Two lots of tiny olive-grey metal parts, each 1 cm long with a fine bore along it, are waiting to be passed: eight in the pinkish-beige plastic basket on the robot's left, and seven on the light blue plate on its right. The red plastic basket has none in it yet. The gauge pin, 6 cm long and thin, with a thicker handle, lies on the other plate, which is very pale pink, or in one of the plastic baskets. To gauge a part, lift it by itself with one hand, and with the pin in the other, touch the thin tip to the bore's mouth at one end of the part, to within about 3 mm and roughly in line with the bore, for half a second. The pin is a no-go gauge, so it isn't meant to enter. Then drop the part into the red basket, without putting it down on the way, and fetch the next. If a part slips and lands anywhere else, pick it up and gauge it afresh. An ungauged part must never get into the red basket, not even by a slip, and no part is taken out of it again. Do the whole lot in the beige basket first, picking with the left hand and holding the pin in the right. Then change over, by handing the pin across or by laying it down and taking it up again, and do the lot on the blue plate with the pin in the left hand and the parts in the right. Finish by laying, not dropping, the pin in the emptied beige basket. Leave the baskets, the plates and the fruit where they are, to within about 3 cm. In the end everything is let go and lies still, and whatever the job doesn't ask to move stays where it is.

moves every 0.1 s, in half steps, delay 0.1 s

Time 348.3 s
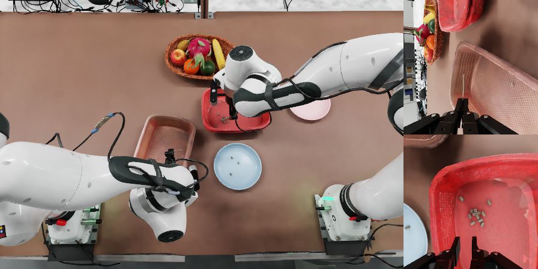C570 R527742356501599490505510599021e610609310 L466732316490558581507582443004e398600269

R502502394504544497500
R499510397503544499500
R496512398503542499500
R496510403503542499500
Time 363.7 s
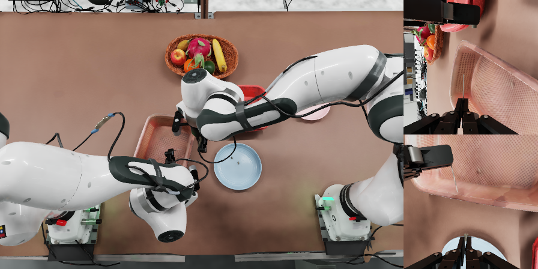C570 R497733317506595469506531595006e597616312 L466732316490557581507582443004e398600269

R450476502480478510494
R452476499482478509494
R456478499485478508494
R468482498488482507494
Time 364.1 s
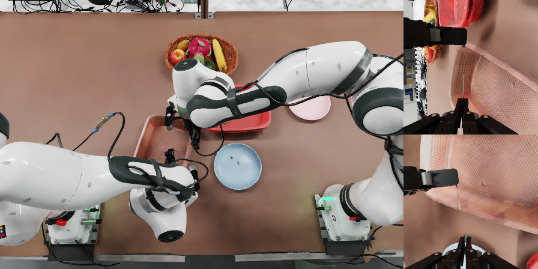C570 R490731319505592462497538592006e593623317 L466732316490557581507582443004e398600269

R474488494490488506494
R478492491493490505494
R480494490496492505494
R479496488496492503494
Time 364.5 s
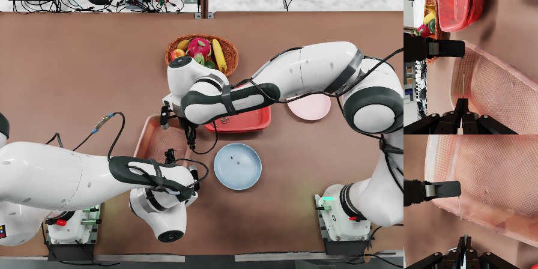C570 R487731319505591459494541591006e591626319 L466732316490557581507582443004e398600269

R478496490496492503494
R480496490496492503494
R487494496496494503494
R492492498497496501494
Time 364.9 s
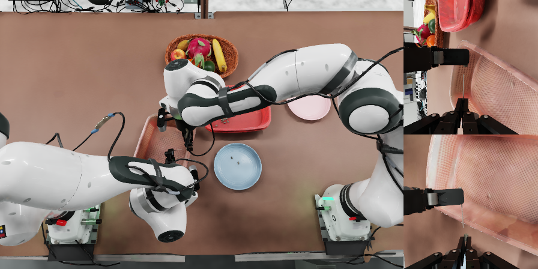C570 R484732317505591459492541591006e589628319 L466732316490557581507582443004e398600269

R496490500
R498488499
R498486499
R499488497
